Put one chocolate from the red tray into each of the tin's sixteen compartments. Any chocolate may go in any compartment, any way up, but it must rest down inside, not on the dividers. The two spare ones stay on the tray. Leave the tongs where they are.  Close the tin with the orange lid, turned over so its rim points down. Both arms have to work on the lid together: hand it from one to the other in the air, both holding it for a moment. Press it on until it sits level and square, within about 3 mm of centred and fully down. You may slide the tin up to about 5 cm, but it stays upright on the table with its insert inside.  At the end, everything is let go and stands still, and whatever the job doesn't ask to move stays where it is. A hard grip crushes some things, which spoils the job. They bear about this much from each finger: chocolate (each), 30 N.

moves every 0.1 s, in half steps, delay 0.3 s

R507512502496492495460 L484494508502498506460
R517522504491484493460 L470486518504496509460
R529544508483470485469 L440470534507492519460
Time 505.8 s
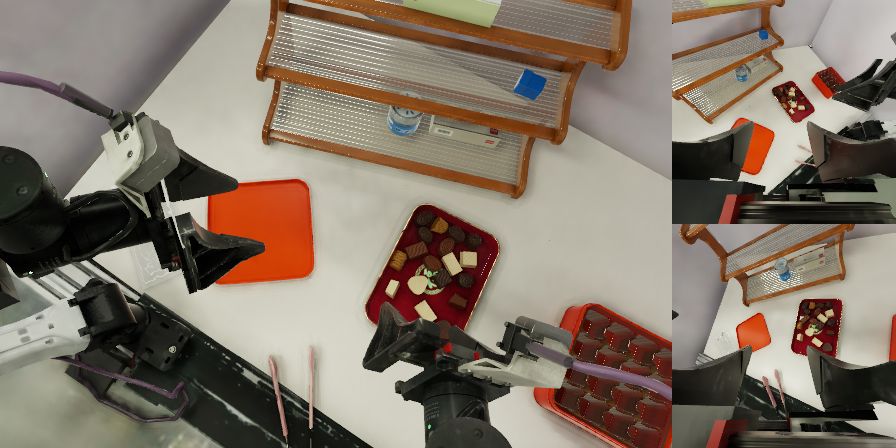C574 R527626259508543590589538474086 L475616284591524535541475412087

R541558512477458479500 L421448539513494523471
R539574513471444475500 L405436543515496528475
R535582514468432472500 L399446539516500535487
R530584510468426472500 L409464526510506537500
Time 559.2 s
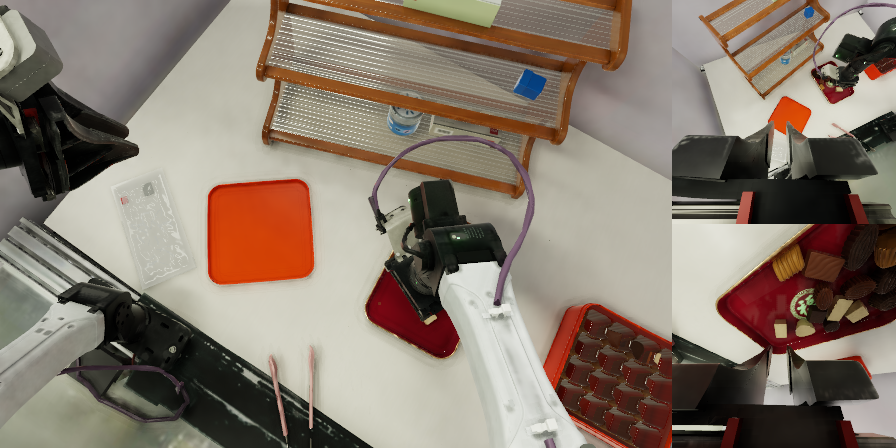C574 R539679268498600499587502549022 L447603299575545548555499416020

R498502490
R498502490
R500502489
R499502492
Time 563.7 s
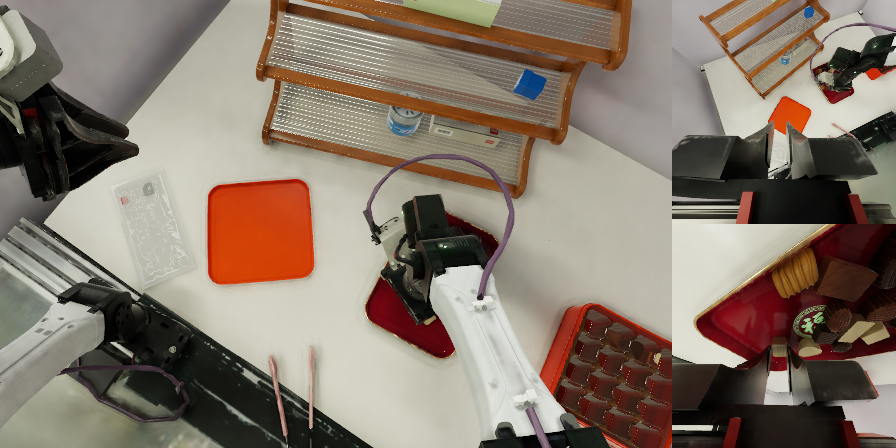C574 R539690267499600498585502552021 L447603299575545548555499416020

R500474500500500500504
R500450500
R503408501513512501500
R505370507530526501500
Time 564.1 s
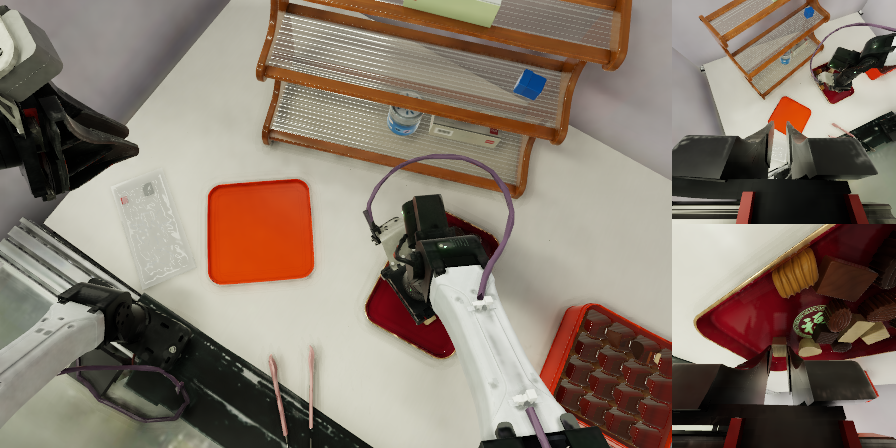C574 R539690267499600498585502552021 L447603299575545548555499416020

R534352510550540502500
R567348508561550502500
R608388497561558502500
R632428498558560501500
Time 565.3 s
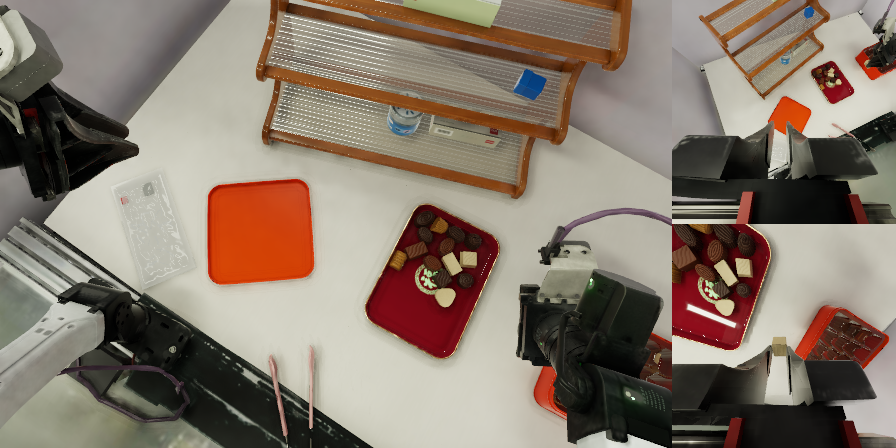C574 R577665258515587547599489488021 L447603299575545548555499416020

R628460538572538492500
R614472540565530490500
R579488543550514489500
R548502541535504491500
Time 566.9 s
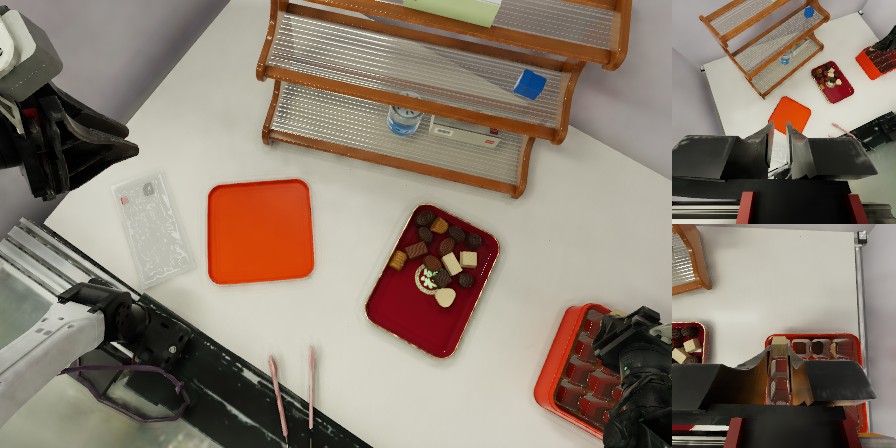C574 R609668261540555573586504450021 L447603299575545548555499416020

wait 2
R505502502502500495500
R512504508505500492500
R512518508506500493500
R511530506
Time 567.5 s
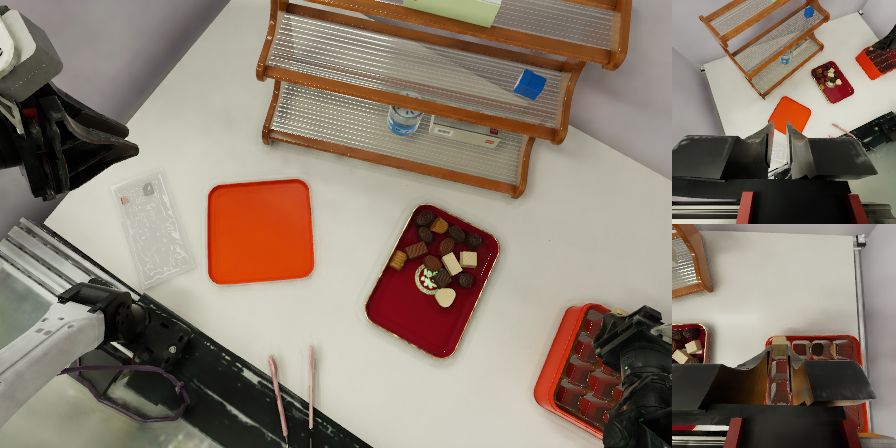C574 R609668261540554574586504450021 L447603299575545548555499416020

R507542502499500498500
R502548499496500501500
R500540500
R502534499496500501500
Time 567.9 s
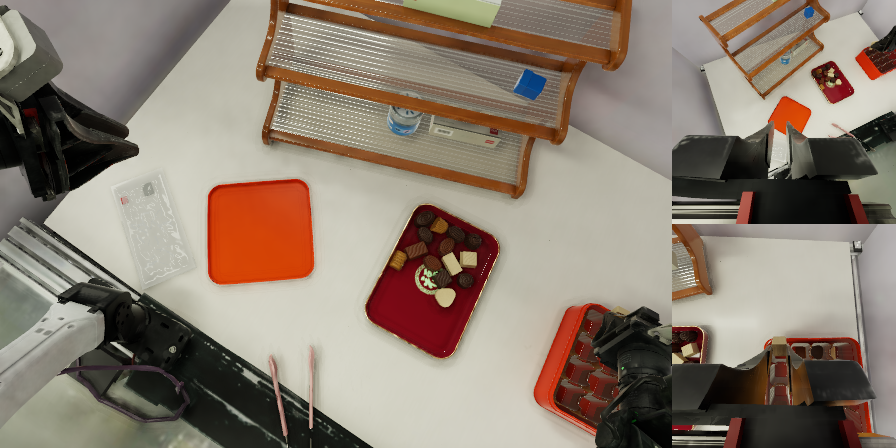C574 R610670261542551575586503450021 L447603299575545548555499416020

R500530500
R499528498494500502500
R499522498
R499520498
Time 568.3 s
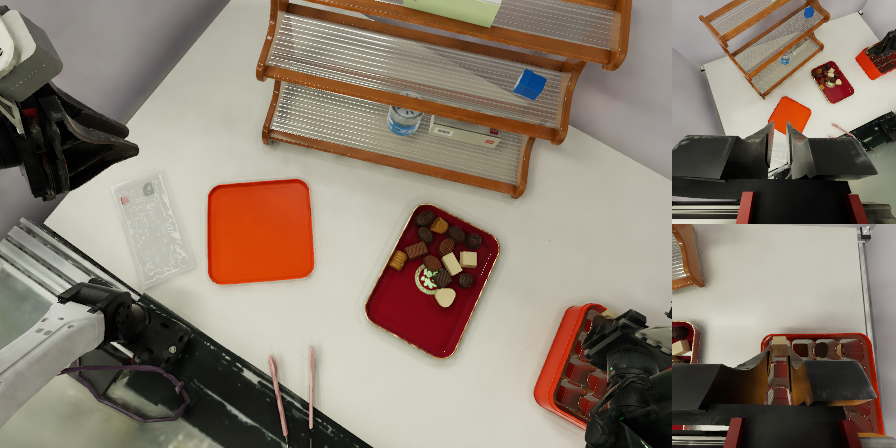C574 R610675261541553574586504450021 L447603299575545548555499416020

R500516500
R500516500
R500516500
R500516500
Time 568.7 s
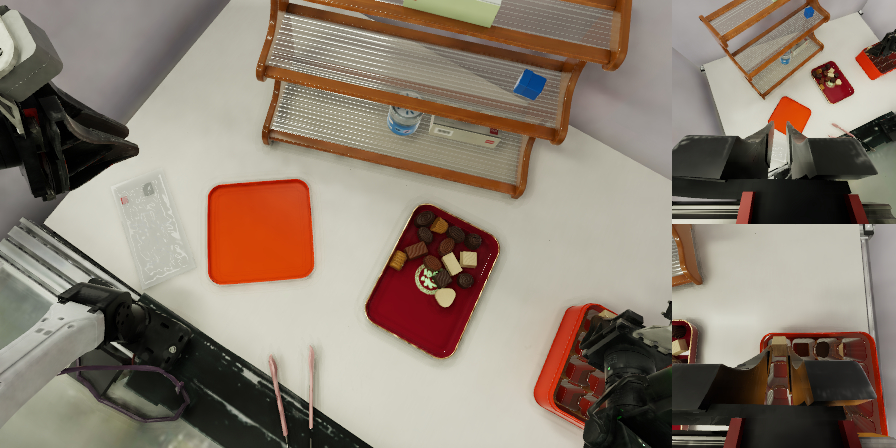C574 R609676261541553574586504450021 L447603299575545548555499416020

R500514500
R500508500
hold
hold
hold
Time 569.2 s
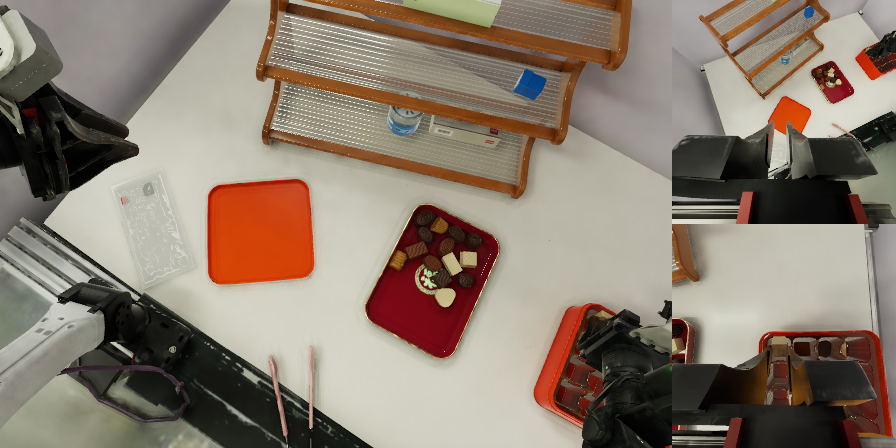C574 R609678260540555573586504449021 L447603299575545548555499416020

R502498499500500500514
R502498499500500500505
R504486499
R506476498500498500495
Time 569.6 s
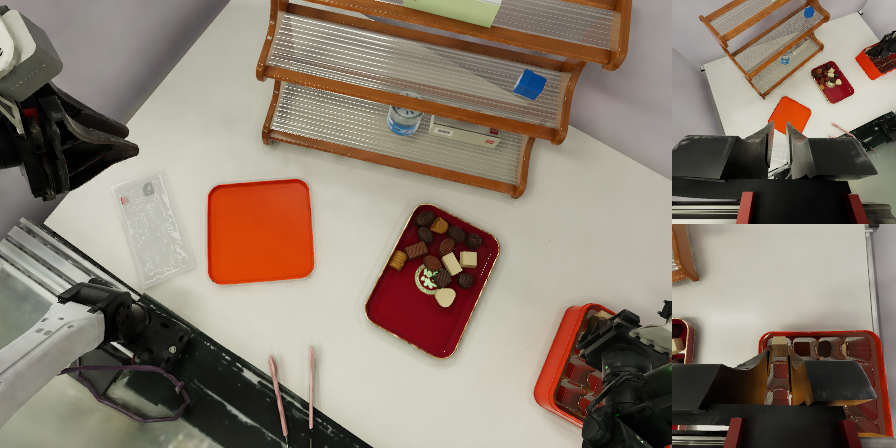C574 R609678260540555573586504449021 L447603299575545548555499416020

R504454499
R502430499
R491410510500518504500
R479404517498534511500
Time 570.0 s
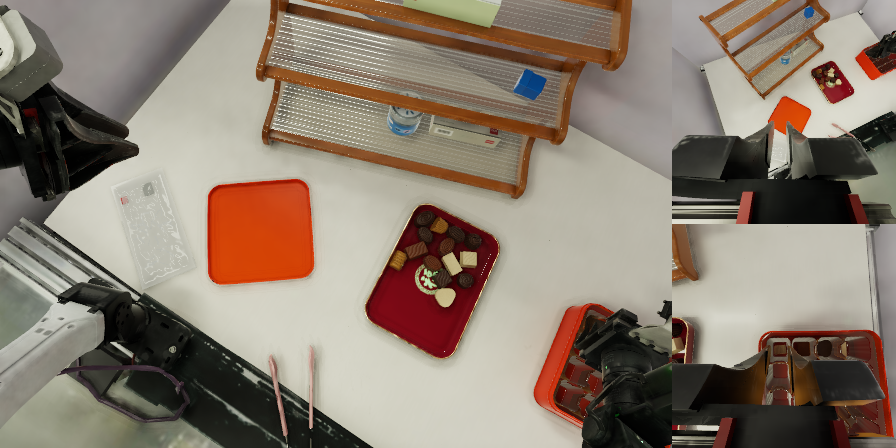C574 R609678260540556573586504449026 L447603299575545548555499416020

R454430520493552522500
R431462520489562532500
R424490510487572537500
R430500501485578538500
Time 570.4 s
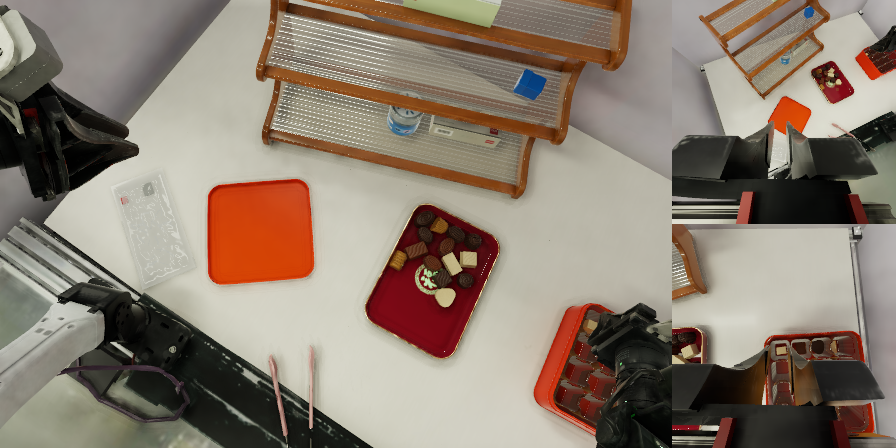C574 R608668262544556570583505444026 L447603299575545548555499416020

R434504500484582536500
R434512495481584535500
R431514492481584533500
R429512489483584532500
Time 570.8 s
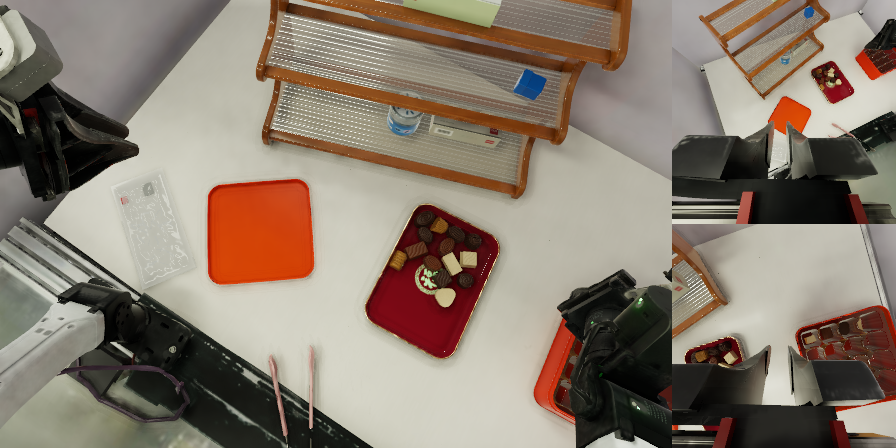C574 R595663269551565556565513425026 L447603299575545548555499416020

R428512487482584531500
R427512483479584529500
R426514481479584529500
R423516478477582528500
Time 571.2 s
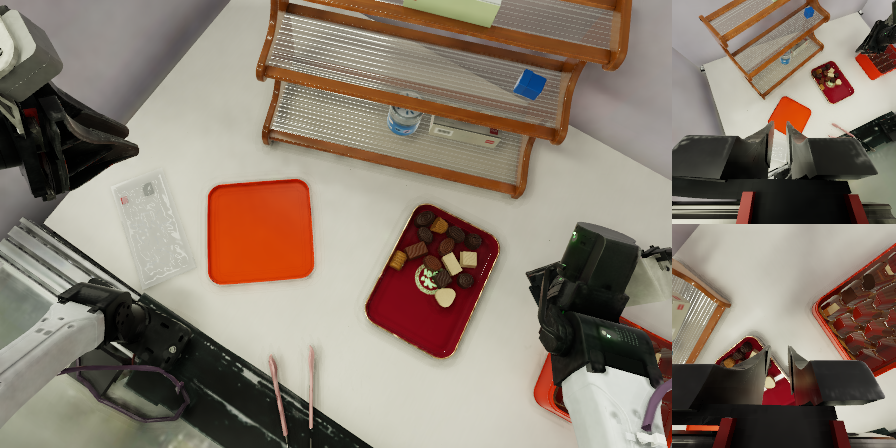C574 R583665275553577535535517408026 L447603299575545548555499416020

R425522471475580529500
R425526471475580529500
R431538466477570528500
R441544465478560526500
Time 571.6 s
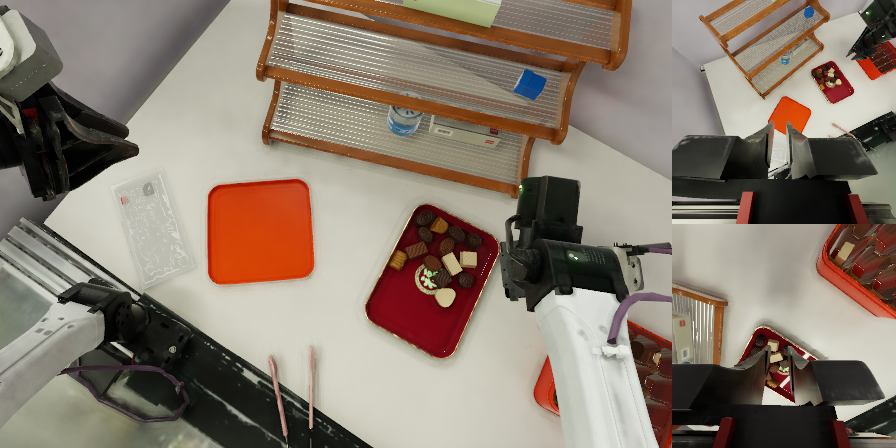C574 R572668280549586513500515401026 L447603299575545548555499416020

R458546458481542518500
R474540465485528510500
R482520470489516504500
R487512471488508502500
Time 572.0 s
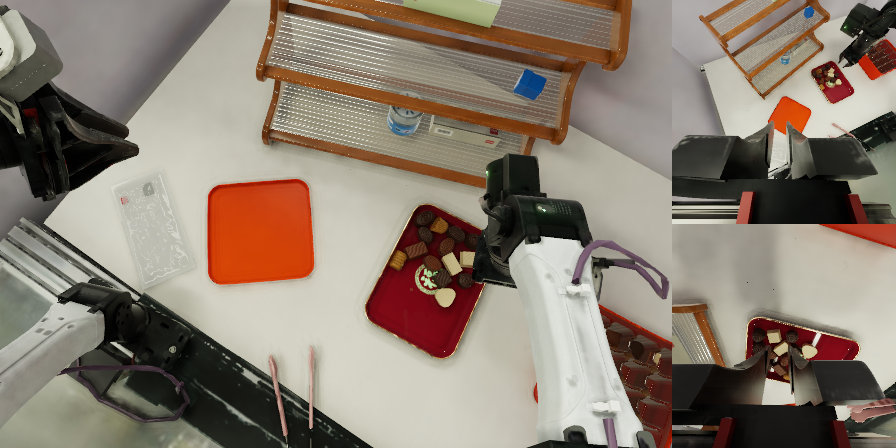C574 R563675281539592495469508405026 L447603299575545548555499416020

R488510468485504501500
R488508470485504501500
R488508468485502501500
R488506468485502501500
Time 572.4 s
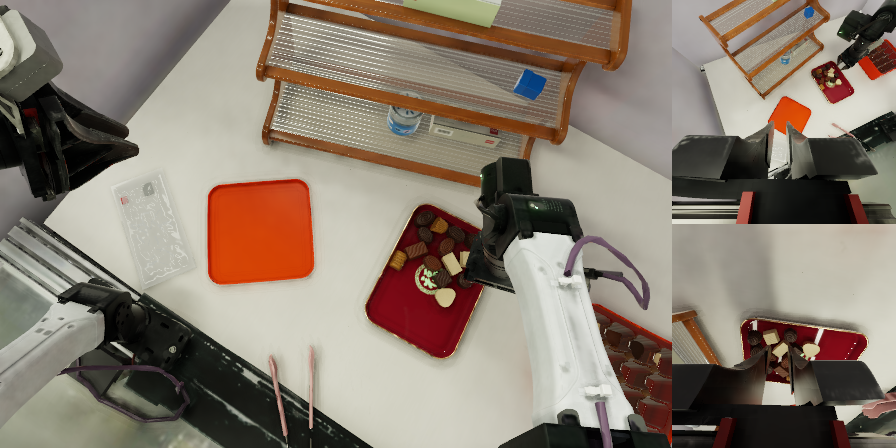C574 R562678281536593492461507408026 L447603299575545548555499416020

R490504469485502501500
R493502471487502501500
R498502477490502502500
R501500485494500500500
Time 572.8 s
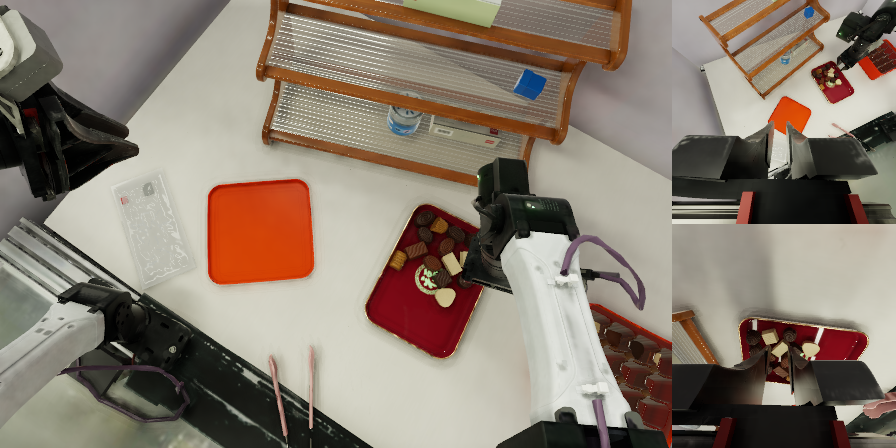C574 R561678281536593491461506408026 L447603299575545548555499416020

R501500491
R501500497
hold
R501498504
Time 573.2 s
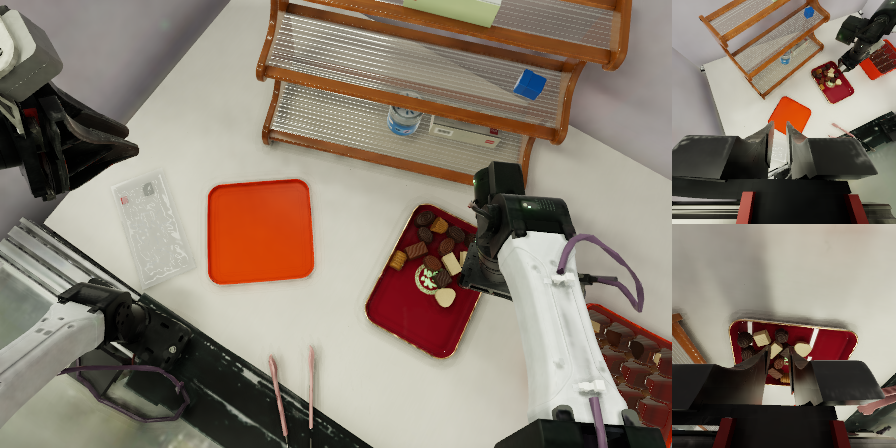C574 R560679277535593486460502408026 L447603299575545548555499416020

R501498504
R501498504
R501498504
R501498504
R501498504
R501498504
R501498504
R502508510504500500509
R502518516508502499509
R501528513506502500508
R500534506
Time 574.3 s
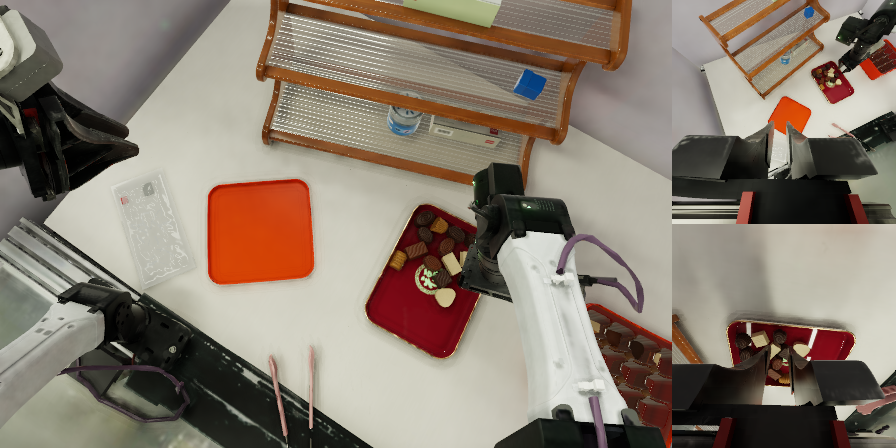C574 R560679277535593486460501408026 L447603299575545548555499416020

R501532502
R500532500
R500530500
R501526502500502500500
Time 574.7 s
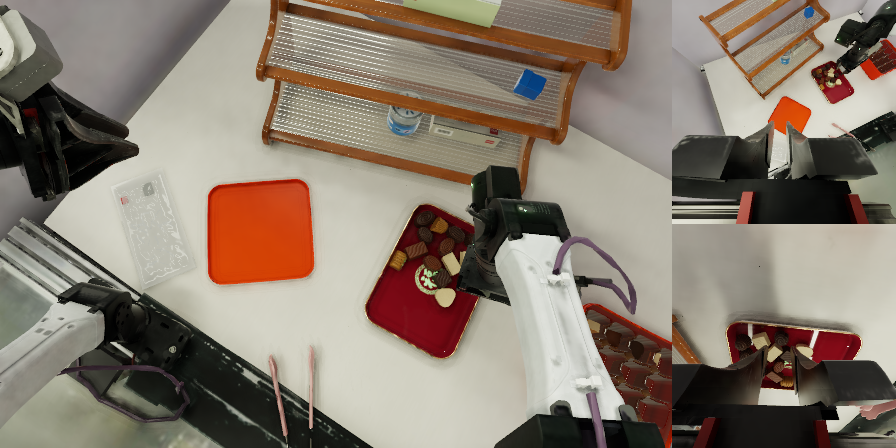C574 R560682278535593487460503408035 L447603299575545548555499416020

R501522504
R499520503
R500520500
R499518498498502501500
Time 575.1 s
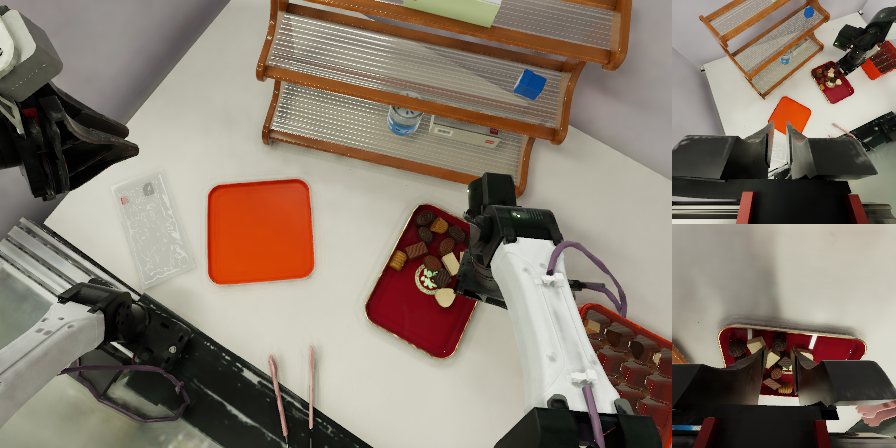C574 R560685277535593487460502408035 L447603299575545548555499416020

R499514498
R500510500
R501508502
R501506502
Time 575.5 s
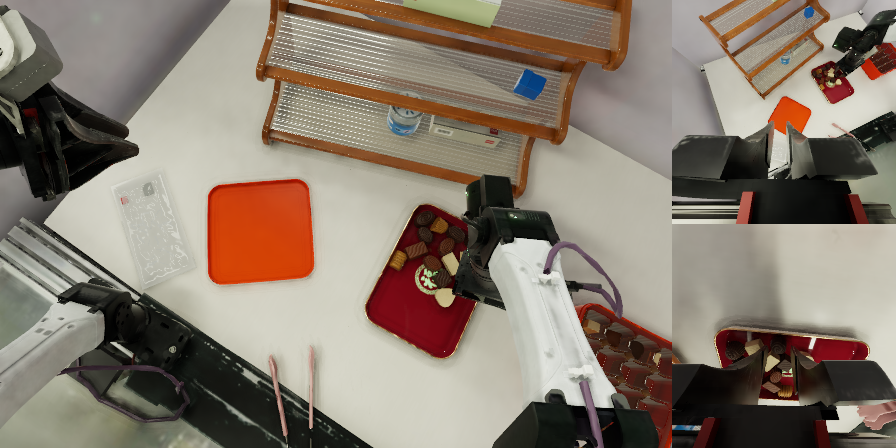C574 R560687276535593486460502408035 L447603299575545548555499416020

R501506502
R501506502
R501504502
hold
hold
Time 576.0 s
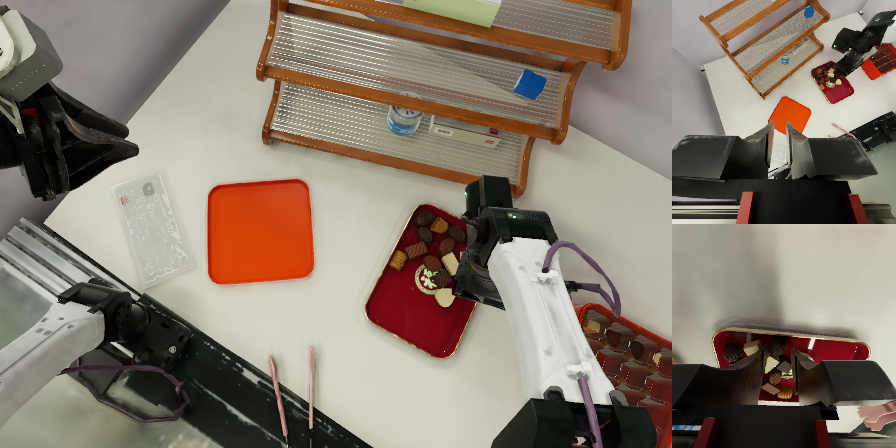C574 R560688276535593486460501408035 L447603299575545548555499416020

hold
R500500500500500500494
R500500500500500500494
R500500500500500500488
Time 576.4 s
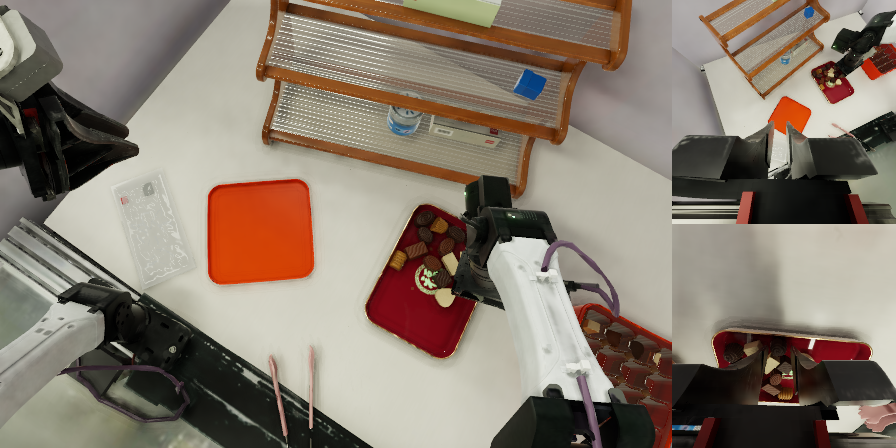C574 R560688277535593486460501409035 L447603299575545548555499416020

R500500500500500500488
R500500500500500500490
R500500500500500500492
R500500500500500500494
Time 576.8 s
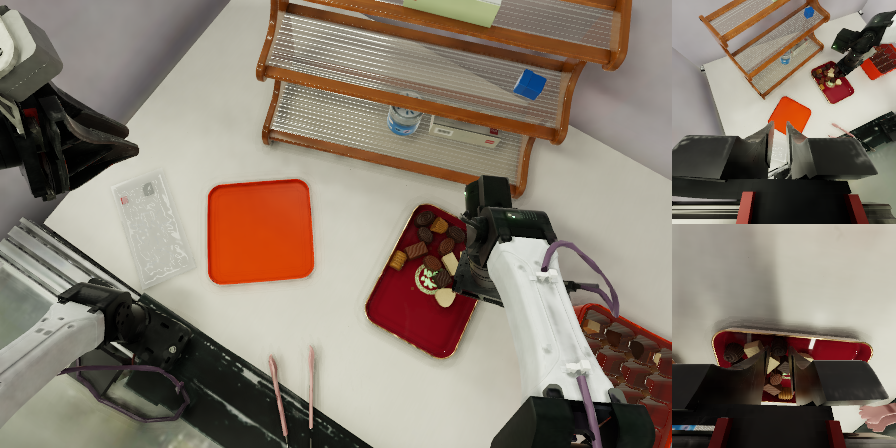C574 R560688277535593486459501409027 L447603299575545548555499416020

R500500500500500500494
R500474500500500500504
R500448500
R519408488499502498500
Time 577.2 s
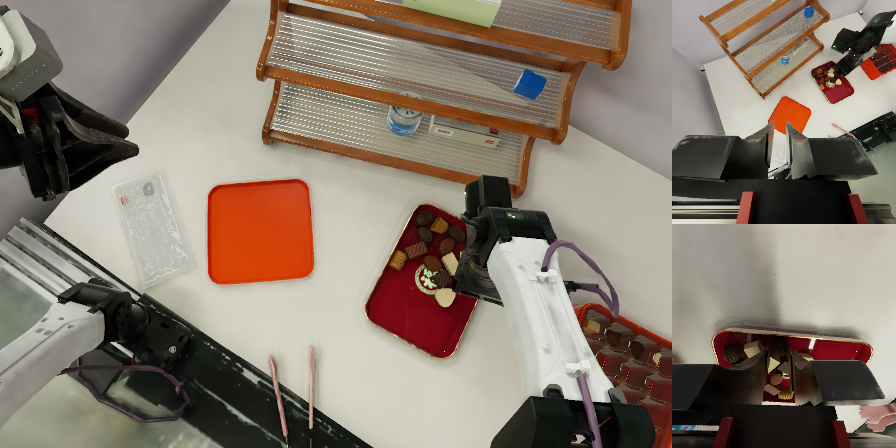C574 R560688277535593486459501409026 L447603299575545548555499416020

R539370479500504496500
R584372451500506494500
R624378422499506492500
R656396404498504490500
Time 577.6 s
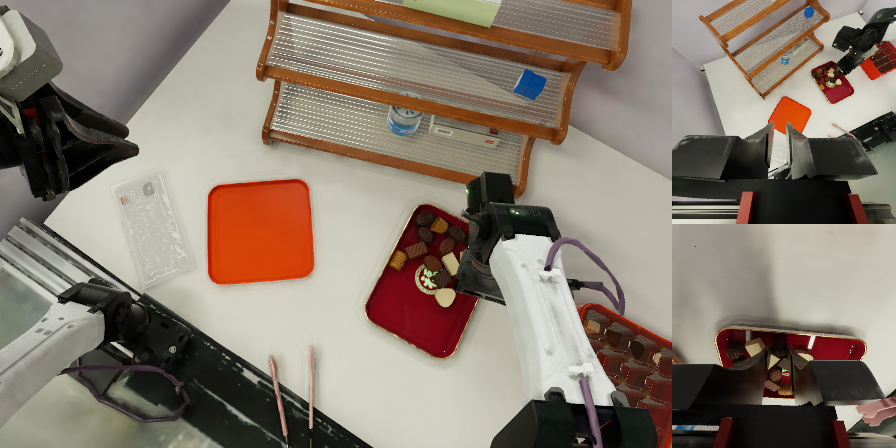C574 R560685276535592485459500409026 L447603299575545548555499416020

R664418392493502488500
R657440390489496487500
R653450396488494485500
R654456400490492485500
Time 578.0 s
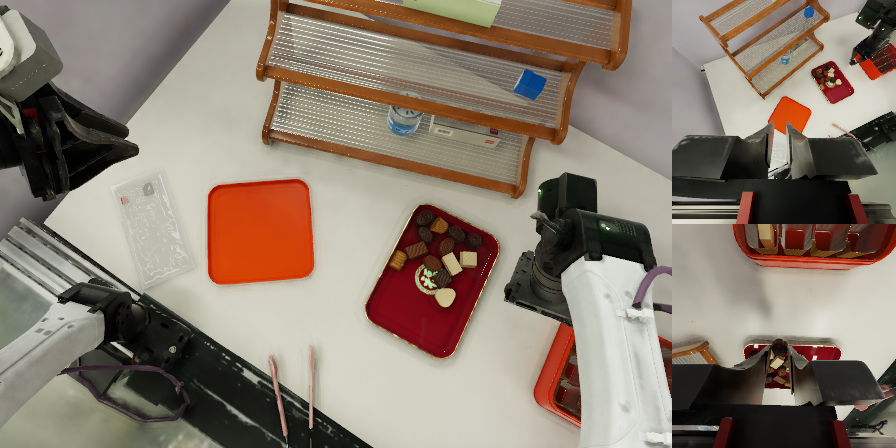C574 R577670268534593484451503413026 L447603299575545549555499416020

R658458405494492483500
R663462405495492482500
R663466405495492482500
R644484419495492482500
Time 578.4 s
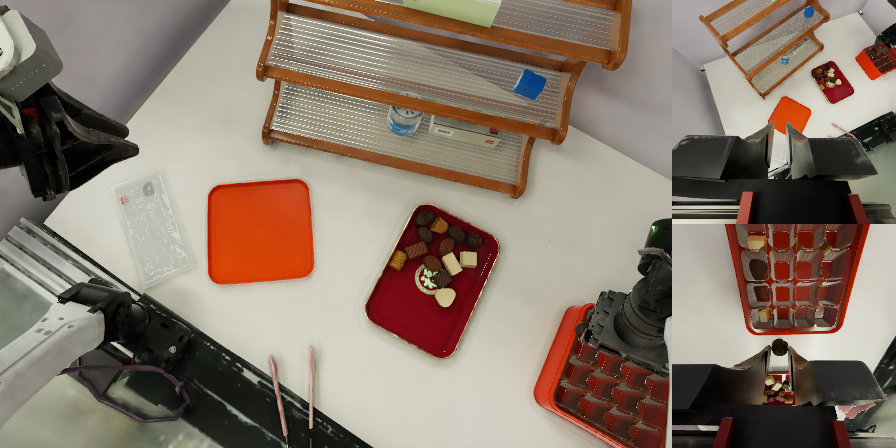C574 R600666253535591478447499415026 L447603299575545549555499416020

R627502434495490482500
R588518466496488484500
R554536485495488487500
R527532498495488491500
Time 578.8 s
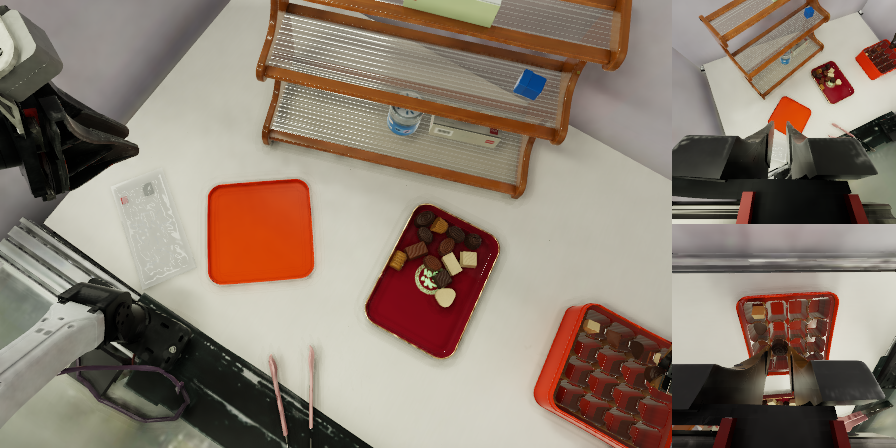C574 R622665238536590475444499417026 L447603299575545549555499416020

R520516501495492493500
R522496502496494491500
R520490501498496490500
R517490500496496491500
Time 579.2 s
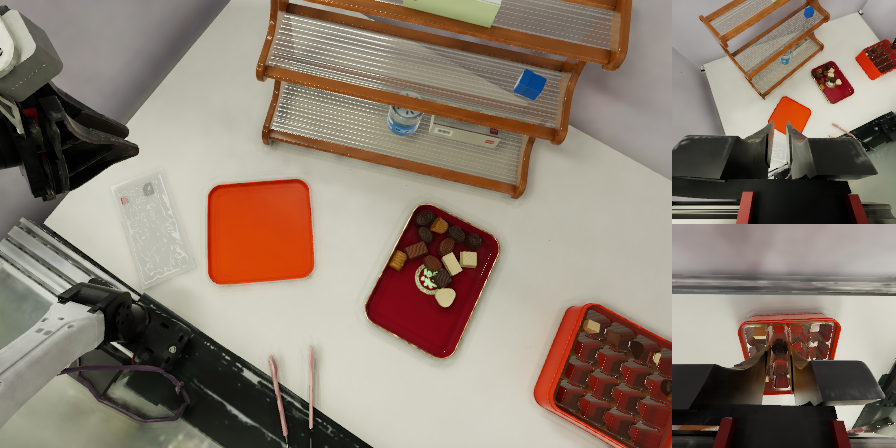C574 R629670234538589475447500415026 L447603299575545549555499416020

R517490500496496491500
R515490499497496493500
R510492498498498494500
R506492500
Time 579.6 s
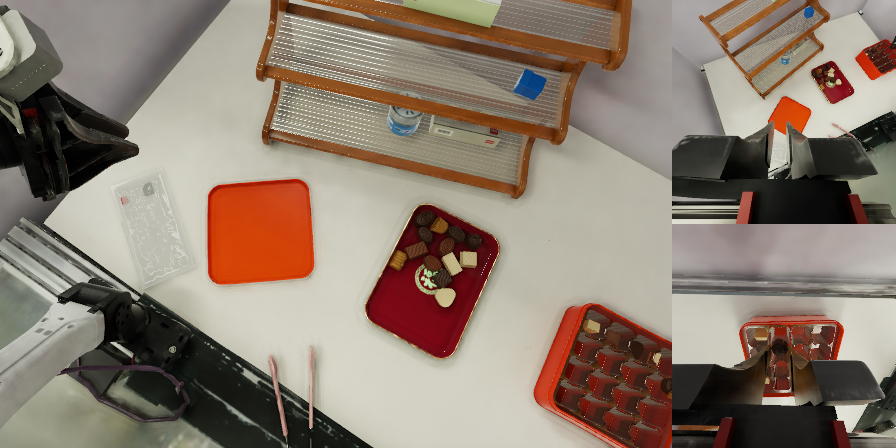C574 R630671234540589476448500415026 L447603299575545549555499416020

R504494500
R503494501
R501494502
R501496502
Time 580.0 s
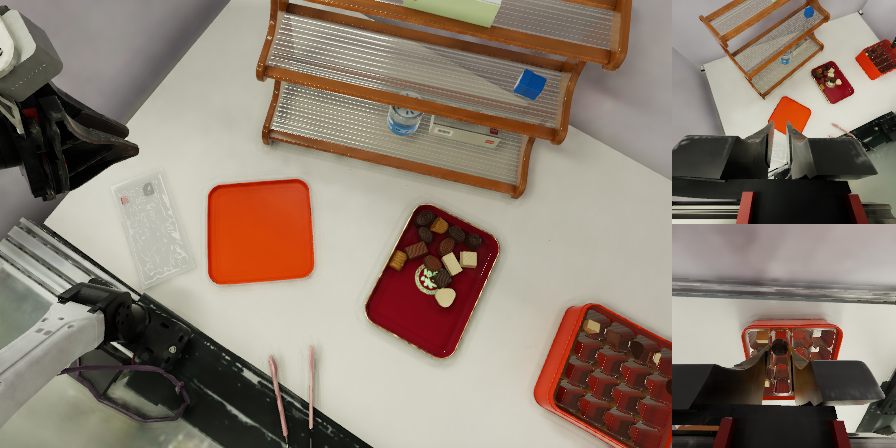C574 R631670234542587475449500414026 L447603299575545549555499416020

R501496502
R501496502
R501496502
R501496502
R501496502
R501496502
R501496502
R507504506503500497500
R512514508506500493500
R508524505505500496500
R501534497
R490542491
R487542488498500505500
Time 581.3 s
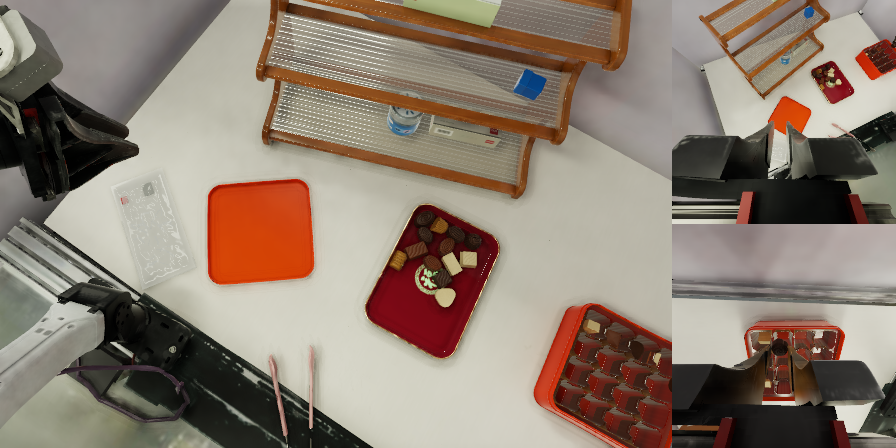C574 R632670235544587476449502414026 L447603299575545549555499416020

R487536490
R488530492
R486532491496500506500
R485530489496500506500
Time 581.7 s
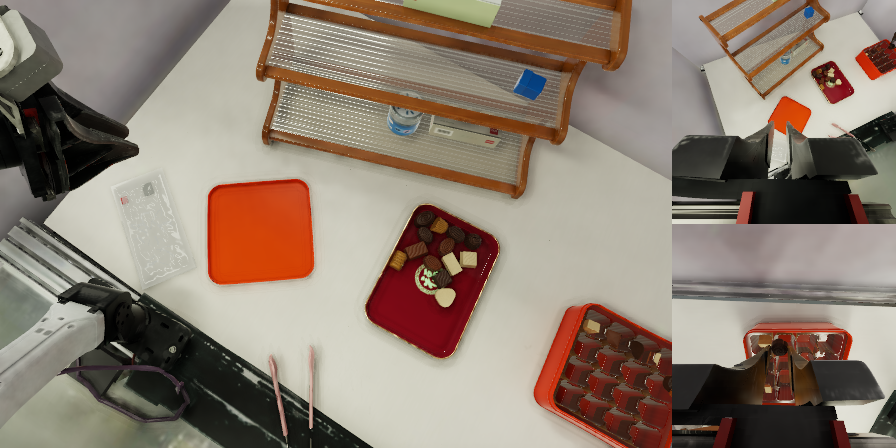C574 R632674235545586477449503414026 L447603299575545549555499416020

R487524490496500506500
R487524490496500506500
R487524490496500506500
R486524491496500506500
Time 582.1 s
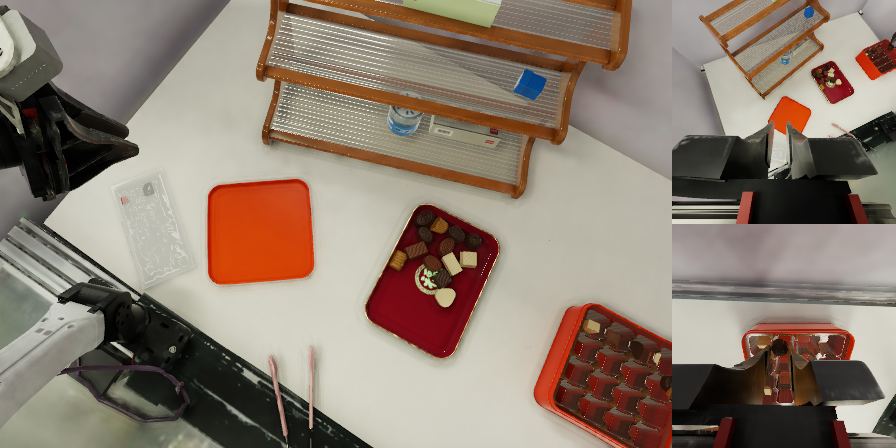C574 R632675235545586477449504414026 L447603299575545549555499416020

R487524490496500506500
R487522490496500506500
R492516495
R495510498
R497508499
R499506498
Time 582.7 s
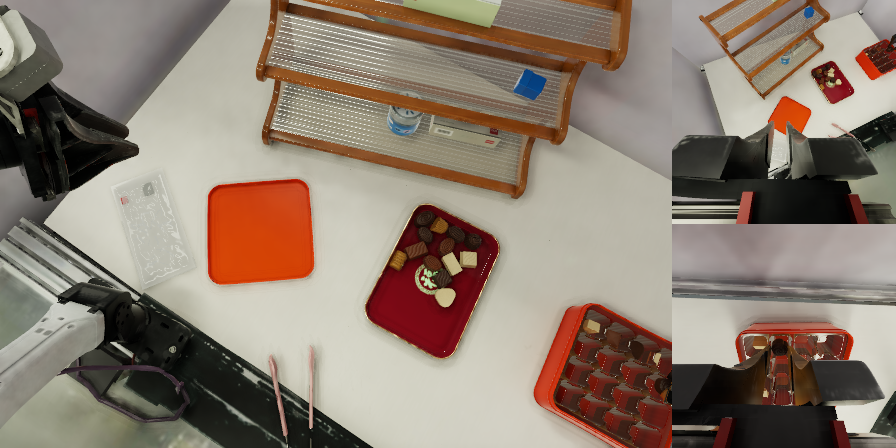C574 R631677234543587476449502414026 L447603299575545549555499416020

R500504500
hold
hold
hold
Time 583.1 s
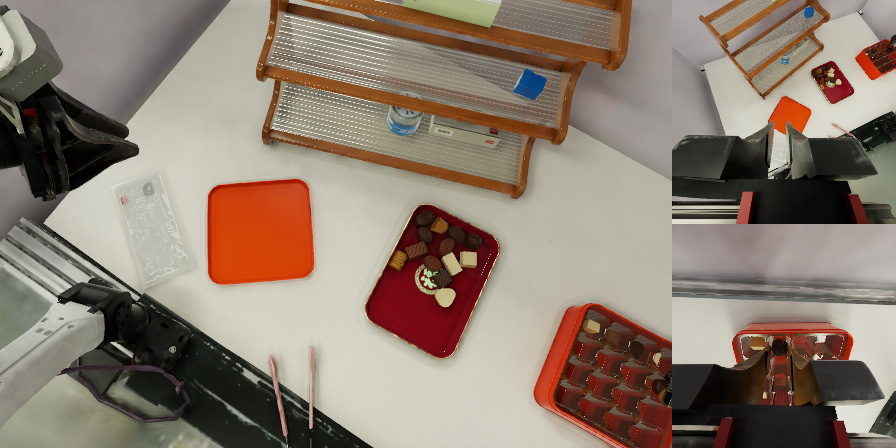C574 R631678234543587475449501414026 L447603299575545549555499416020

hold
hold
R501496502502500499514
R501496502502500499506
R501484502
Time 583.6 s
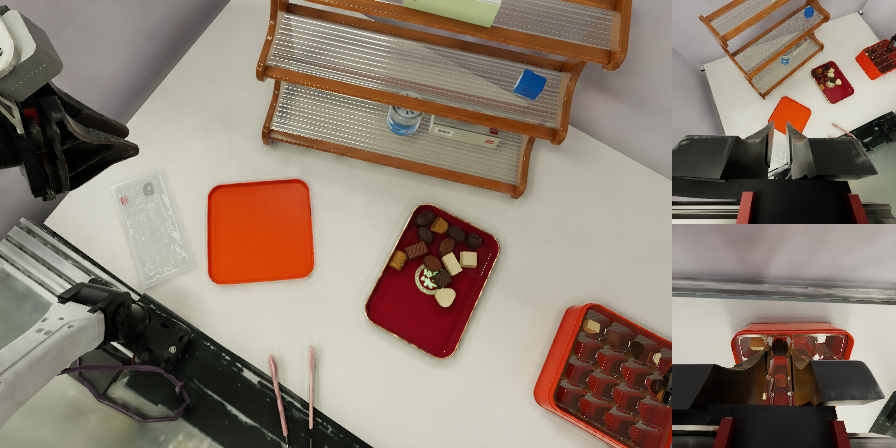C574 R631678234543587475449500414026 L447603299575545549555499416020

R501474502500500500495
R499452503
R497430503
R472420517502484499500
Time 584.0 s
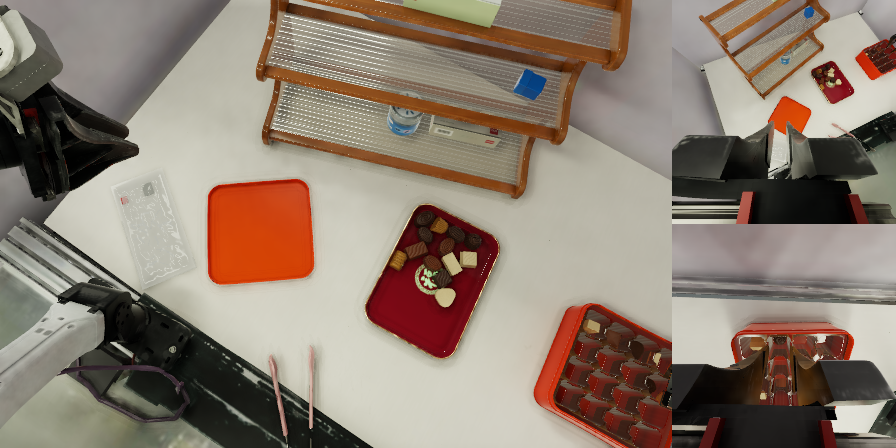C574 R631678234542587475449500414032 L447603299575545549555499416020

R445418523501470502500
R412434534500450504500
R394448547500436504500
R383472547498428507500
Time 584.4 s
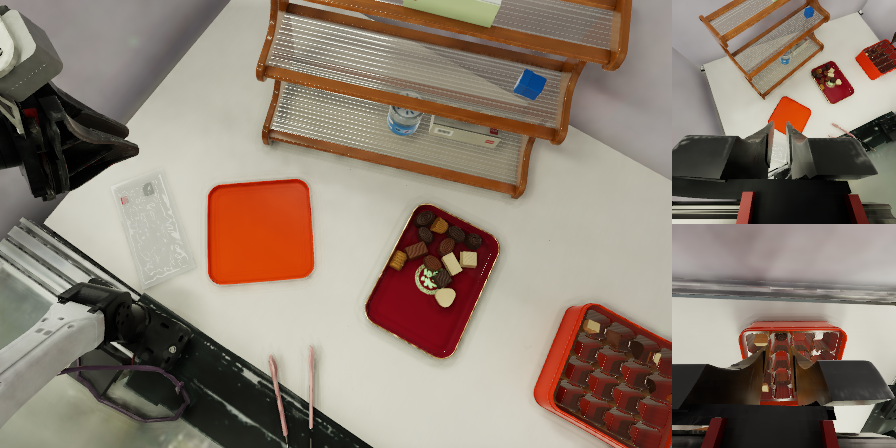C574 R630673234542587475450500413031 L447603299575545549555499416020

R386488550498426507500
R394492554500424506500
R398490557504424505500
R398486559506424504500
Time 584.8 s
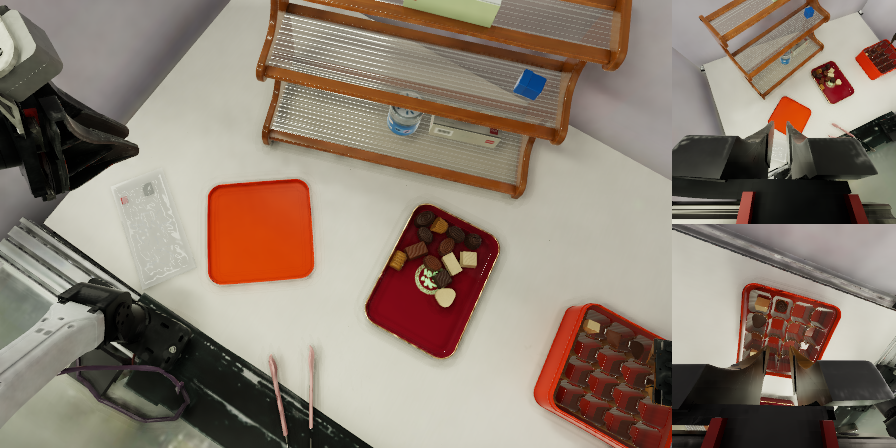C574 R616666240546588486476497403031 L447603299575545549555499416020

R396486559507424506500
R396488559505424507500
R392492559505422507500
R391494557505422507500
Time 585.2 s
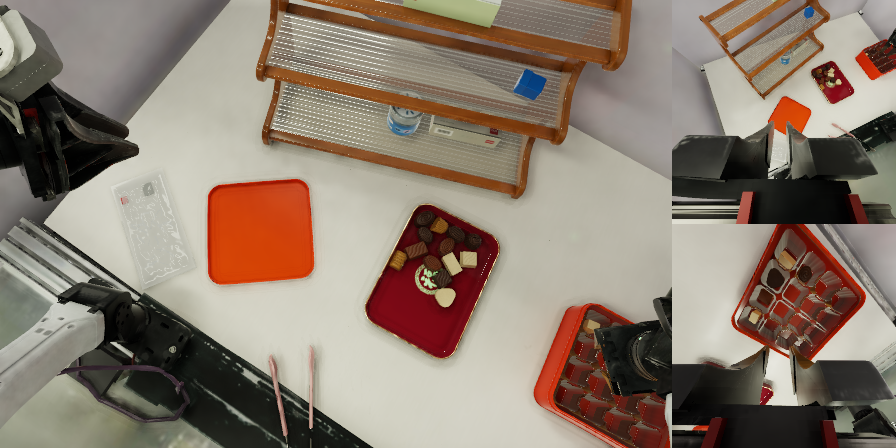C574 R600667247544590501512495401031 L447603299575545549555499416020

R390496555505424507500
R390494555505424507500
R389494556507424506500
R388496554505424509500
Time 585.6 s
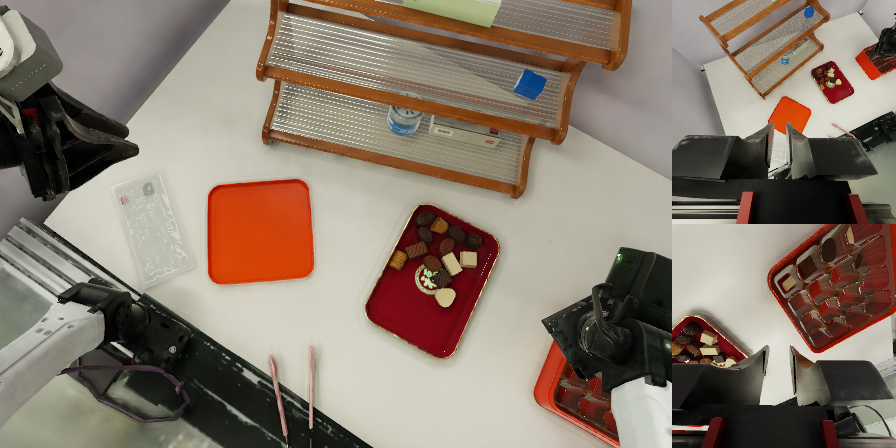C574 R585667254537592515547495412031 L447603299575545549555499416020

R388498554505424509500
R388504554504424509500
R387512557504422509500
R401532553504436509500
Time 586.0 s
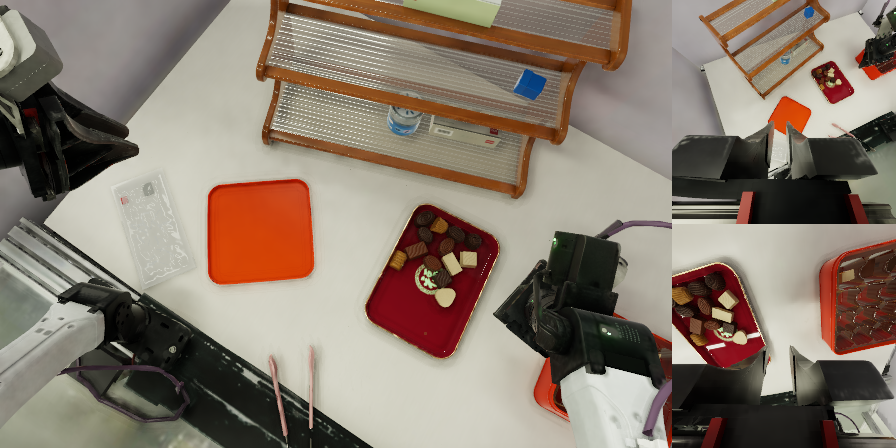C574 R569668262527593526575497434031 L447603299575545549555499416020

R418542553507450508500
R446542544511470506500
R467544532510482505500
R479534519508490503500
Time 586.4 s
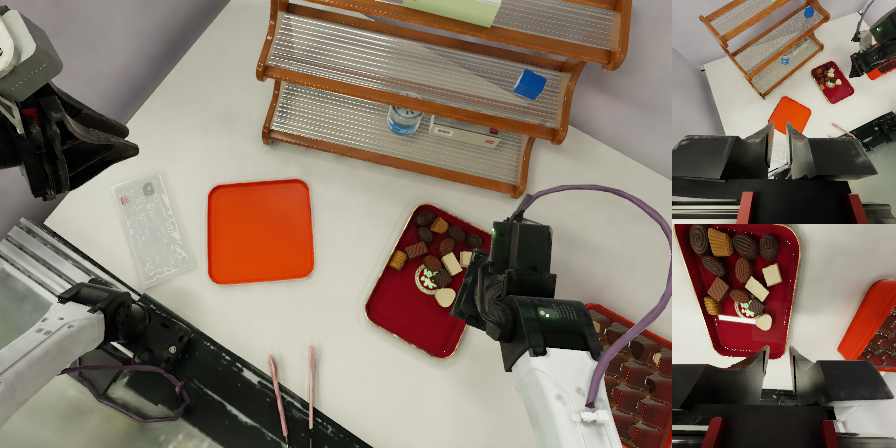C574 R554672267514594530593498463031 L447603299575545549555499416020

R484520515506492504500
R486506514506494504500
R485500512506494504500
R487502509504494505500
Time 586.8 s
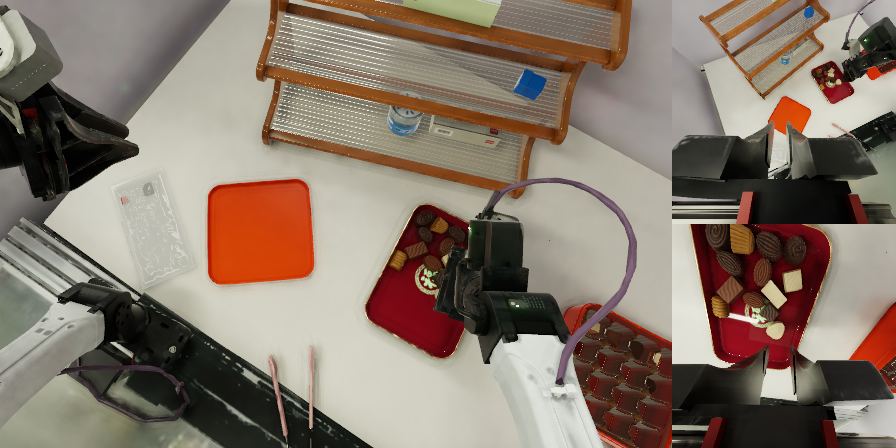C574 R551678270510594532595500470031 L447603299575545549555499416020

R486502508503494503500
R488502507503494503500
R489502504
R494502500
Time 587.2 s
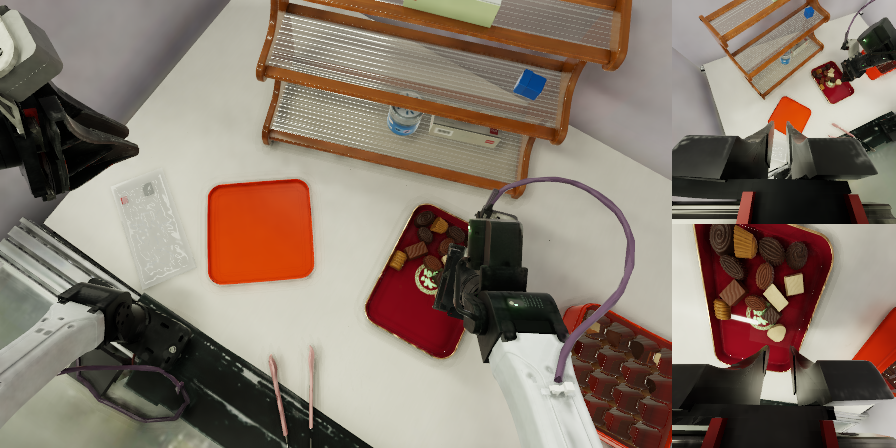C574 R550678271510594534596501471031 L447603299575545549555499416020

hold
hold
hold
hold
